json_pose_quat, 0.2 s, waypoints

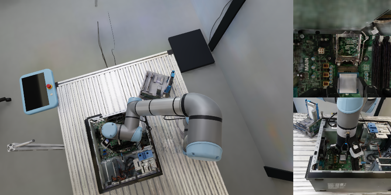R 465 -71 60, 0 0 -100, 2 100 0, 37. Camera 317 59 1254, -8 -25 -96, -95 31 0
{"arm": {"position": [0.465, -0.071, 0.060], "rotation": [0.001, 0.012, 1.000, 0.001], "gripper": 0.037}}

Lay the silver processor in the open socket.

{"arm": {"position": [0.465, -0.070, 0.052], "rotation": [0.000, 0.011, 1.000, 0.002], "gripper": 0.000}}
